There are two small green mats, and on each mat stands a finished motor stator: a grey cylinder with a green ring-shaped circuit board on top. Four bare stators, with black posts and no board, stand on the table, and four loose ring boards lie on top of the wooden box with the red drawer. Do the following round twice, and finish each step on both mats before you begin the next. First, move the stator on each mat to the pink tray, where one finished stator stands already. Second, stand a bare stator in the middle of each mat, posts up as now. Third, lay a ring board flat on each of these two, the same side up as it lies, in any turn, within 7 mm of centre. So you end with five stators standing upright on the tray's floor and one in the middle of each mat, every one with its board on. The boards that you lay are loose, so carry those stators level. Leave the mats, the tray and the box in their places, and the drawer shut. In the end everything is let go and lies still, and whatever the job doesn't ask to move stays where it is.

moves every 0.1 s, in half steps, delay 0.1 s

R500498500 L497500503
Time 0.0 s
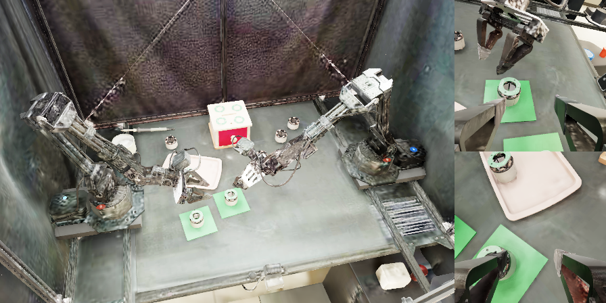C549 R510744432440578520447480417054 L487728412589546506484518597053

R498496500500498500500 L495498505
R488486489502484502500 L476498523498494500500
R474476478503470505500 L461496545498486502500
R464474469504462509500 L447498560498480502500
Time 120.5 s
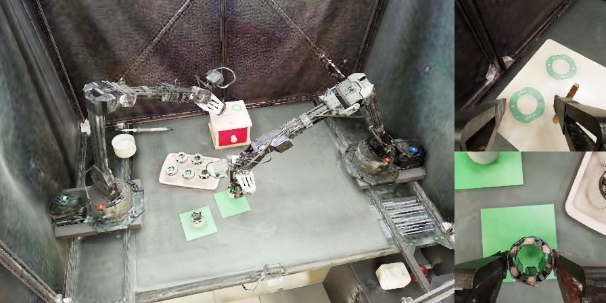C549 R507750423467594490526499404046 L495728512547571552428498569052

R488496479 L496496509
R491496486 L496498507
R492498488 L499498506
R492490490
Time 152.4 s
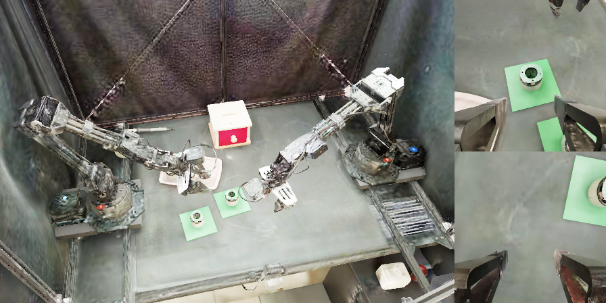C549 R537738403486599492548499412053 L487730420572569507494496600052

done
